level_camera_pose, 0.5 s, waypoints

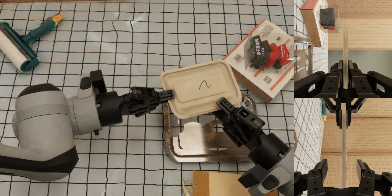R 169 644 247, -67 0 74, 0 -100 1, 45. L 43 640 276, 97 0 23, 0 -100 0, 7. Camera 786, 0 92 39, 100 0 0
R542661312433500574500400501045 L511660319597500523500400500007

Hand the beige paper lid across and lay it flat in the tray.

R546661307433500574500400501055 L511660319597500523500400500000
